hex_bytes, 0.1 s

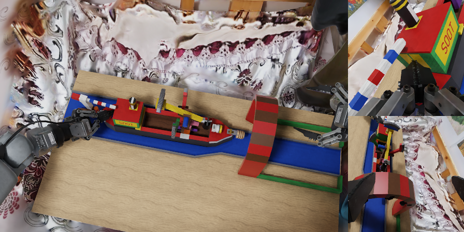R 281 820 379, -72 50 48, 27 -43 86, 91. L -178 1087 491, 76 36 54, 32 51 -79, 0. Camera 1290, 0 92 40, 100 0 0

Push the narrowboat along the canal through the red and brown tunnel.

80080080080080080017682D829831800800800FFF
